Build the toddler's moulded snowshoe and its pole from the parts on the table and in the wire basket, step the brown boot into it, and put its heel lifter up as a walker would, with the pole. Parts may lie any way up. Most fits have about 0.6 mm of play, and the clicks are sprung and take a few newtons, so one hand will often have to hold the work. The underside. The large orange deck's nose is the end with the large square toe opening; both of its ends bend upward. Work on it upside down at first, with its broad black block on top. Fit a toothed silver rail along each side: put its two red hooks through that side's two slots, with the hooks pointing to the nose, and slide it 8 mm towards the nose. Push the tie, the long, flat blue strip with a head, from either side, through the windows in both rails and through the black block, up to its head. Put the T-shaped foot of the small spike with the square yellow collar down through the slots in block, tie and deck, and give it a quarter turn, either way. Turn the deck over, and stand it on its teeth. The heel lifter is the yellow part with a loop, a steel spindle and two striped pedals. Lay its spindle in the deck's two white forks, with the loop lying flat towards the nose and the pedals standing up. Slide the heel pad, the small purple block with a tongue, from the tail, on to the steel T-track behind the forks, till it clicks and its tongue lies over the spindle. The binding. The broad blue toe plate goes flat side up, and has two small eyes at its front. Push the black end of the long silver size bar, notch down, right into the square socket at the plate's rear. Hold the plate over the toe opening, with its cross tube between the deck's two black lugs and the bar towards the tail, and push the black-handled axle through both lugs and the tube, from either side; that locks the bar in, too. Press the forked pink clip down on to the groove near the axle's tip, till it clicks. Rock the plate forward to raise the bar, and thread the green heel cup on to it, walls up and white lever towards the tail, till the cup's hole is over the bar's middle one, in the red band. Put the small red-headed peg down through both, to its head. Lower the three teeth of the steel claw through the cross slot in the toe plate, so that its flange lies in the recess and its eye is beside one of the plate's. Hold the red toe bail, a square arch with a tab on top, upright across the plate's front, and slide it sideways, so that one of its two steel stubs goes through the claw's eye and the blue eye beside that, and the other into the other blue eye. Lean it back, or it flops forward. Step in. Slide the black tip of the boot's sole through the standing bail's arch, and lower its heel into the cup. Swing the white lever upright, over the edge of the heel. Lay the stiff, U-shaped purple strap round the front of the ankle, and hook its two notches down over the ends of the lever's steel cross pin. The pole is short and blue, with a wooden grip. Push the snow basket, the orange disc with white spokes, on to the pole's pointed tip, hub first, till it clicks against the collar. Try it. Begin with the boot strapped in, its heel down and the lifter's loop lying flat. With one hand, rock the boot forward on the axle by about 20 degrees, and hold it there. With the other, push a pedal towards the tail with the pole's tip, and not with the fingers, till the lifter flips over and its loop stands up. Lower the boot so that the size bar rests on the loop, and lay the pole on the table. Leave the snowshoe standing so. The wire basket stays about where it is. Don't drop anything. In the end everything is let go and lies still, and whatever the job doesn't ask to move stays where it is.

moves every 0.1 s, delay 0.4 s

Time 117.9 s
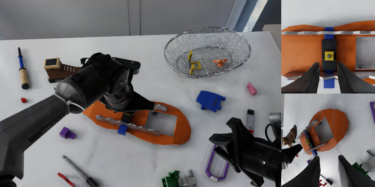C557 R542622298451567556545574450026 L489636327508596526596500473027

L502509502500501500500
L503516504500503501500
L502516504
L502515504
L501512504
L501508504
